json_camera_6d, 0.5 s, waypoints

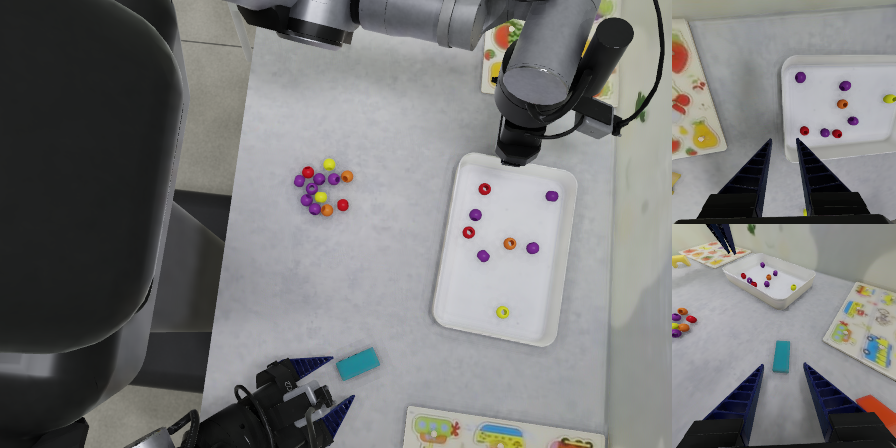R 3 219 846, 71 -30 64, 50 85 -15, 59. L 254 -109 885, 15 31 94, -21 94 -28, 37. Camera 923, 0 -17 -98
{"right": {"position": [0.003, 0.219, 0.846], "rotation": [0.502, -0.423, -0.755, 0.497, 0.855, -0.149], "gripper": 0.059}, "left": {"position": [0.254, -0.109, 0.885], "rotation": [0.966, 0.153, -0.207, -0.208, 0.938, -0.278], "gripper": 0.037}}

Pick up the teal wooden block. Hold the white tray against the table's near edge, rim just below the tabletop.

{"right": {"position": [0.004, 0.212, 0.854], "rotation": [0.484, -0.451, -0.750, 0.546, 0.825, -0.144], "gripper": 0.054}, "left": {"position": [0.279, -0.104, 0.889], "rotation": [0.979, 0.170, -0.113, -0.196, 0.936, -0.292], "gripper": 0.028}}
